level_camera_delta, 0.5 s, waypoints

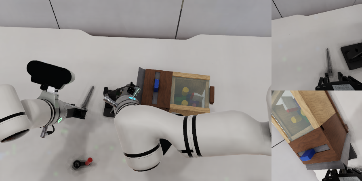R -35 664 327, -15 78 61, -56 44 -70, 19. L -161 728 317, 15 89 43, 95 -1 -32, 29. Camera 776, 0 89 46, 100 0 0

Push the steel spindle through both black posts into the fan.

R496497501501498501488 L501500500500500500501
